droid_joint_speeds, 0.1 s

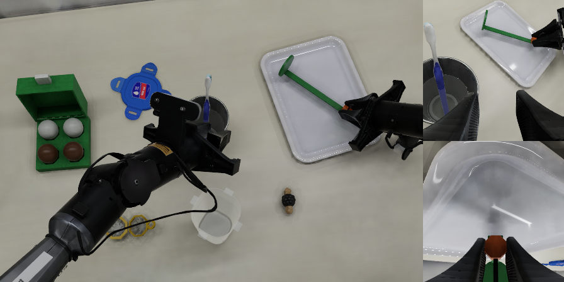R joints -22 114 -55 75 40 52, 401 -303 38, 49 48 -73, -69 72 1, 17. L joints -38 94 -62 -44 17 28, 332 -19 200, 45 -60 -66, -56 -77 31, 31. Camera 90 17 914, 31 -4 -95, -13 -99 0

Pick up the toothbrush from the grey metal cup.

[0.00, 0.01, 0.00, 0.00, 0.01, -0.01, 0.89, -0.05, 0.18, -0.29, 1.04, 0.13, -1.02, 0.77]
